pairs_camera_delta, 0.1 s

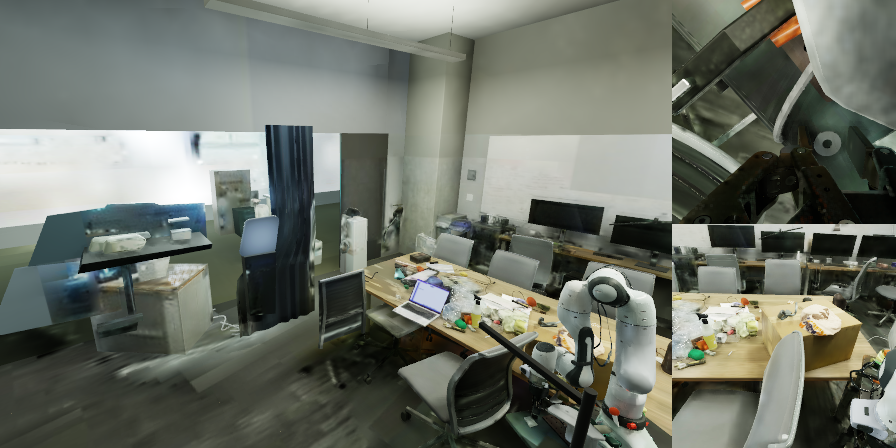R 905 860 1435, 3 97 24, -52 22 -83, 33. Camera 1215, 0 -97 -26

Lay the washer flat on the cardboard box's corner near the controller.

position x=-1 y=+3 z=+2 rotation rx=-0.1 ry=+0.0 rz=-0.4 grip=-3
